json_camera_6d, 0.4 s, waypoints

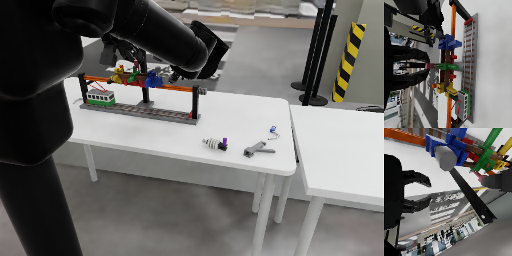R -91 -248 1242, -34 2 94, 30 -94 13, 32. L -234 -283 1132, 19 29 94, -96 -14 24, 17. Camera 559, 1 -86 -50
{"right": {"position": [-0.091, -0.248, 1.242], "rotation": [-0.889, -0.331, -0.317, 0.303, -0.943, 0.134], "gripper": 0.032}, "left": {"position": [-0.234, -0.283, 1.132], "rotation": [-0.198, 0.948, -0.250, -0.961, -0.137, 0.242], "gripper": 0.017}}

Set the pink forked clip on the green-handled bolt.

{"right": {"position": [-0.090, -0.248, 1.242], "rotation": [-0.889, -0.331, -0.318, 0.303, -0.944, 0.133], "gripper": 0.034}, "left": {"position": [-0.234, -0.276, 1.135], "rotation": [-0.195, 0.948, -0.250, -0.961, -0.134, 0.244], "gripper": 0.000}}
